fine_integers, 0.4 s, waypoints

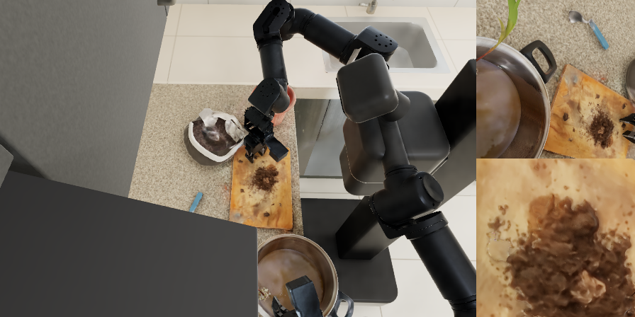R 332 -102 23, 0 0 -100, 77 64 1, 42. L 273 432 245, 22 -60 -77, -94 -35 1, 41. Camera 383 551 1054, 1 -53 -85, -100 -2 0
33190,-10184,2332,13277,28470,87,4213,27307,43237,24473,21611,-14963,7799,4087

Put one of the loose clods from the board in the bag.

33107,-10176,2290,13244,28488,36,0,27263,43161,24417,21616,-14955,7789,4013
